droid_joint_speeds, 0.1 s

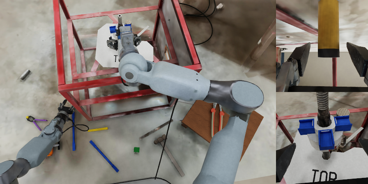R joints 30 57 -60 98 122 -15 66, 692 -65 574, 83 4 -55, 4 -100 -1, 98. L joints 29 -47 57 -52 107 24 0, 591 301 68, 83 -27 -49, 31 95 0, 57. Camera 170 -26 1297, 32 -9 -94, -14 -99 5

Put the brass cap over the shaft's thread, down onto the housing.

[0.00, 0.00, 0.00, 0.00, 0.00, 0.00, 0.00, 0.03, 0.00, 0.03, 0.00, -0.04, 0.01, 0.00, 0.02, 0.44]
